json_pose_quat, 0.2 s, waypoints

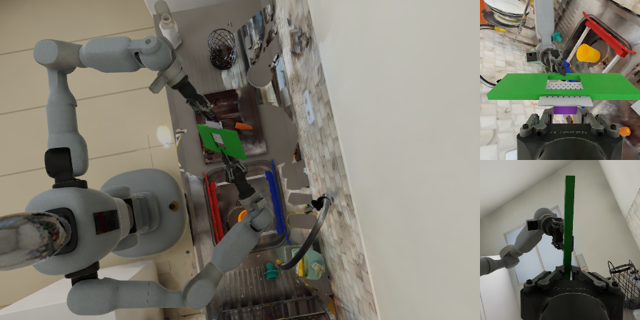R 520 168 266, -29 92 26, 87 36 -34, 12. L 506 275 318, 46 -69 -56, -47 35 -81, 40. Camera 537 16 1456, 3 9 -100, 98 -19 1
{"right": {"position": [0.520, 0.168, 0.266], "rotation": [0.712, -0.445, -0.418, -0.347], "gripper": 0.012}, "left": {"position": [0.506, 0.275, 0.318], "rotation": [0.090, -0.335, 0.818, -0.459], "gripper": 0.040}}

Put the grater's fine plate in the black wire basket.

{"right": {"position": [0.520, 0.168, 0.268], "rotation": [0.712, -0.446, -0.416, -0.347], "gripper": 0.000}, "left": {"position": [0.500, 0.314, 0.340], "rotation": [0.092, -0.337, 0.816, -0.460], "gripper": 0.000}}
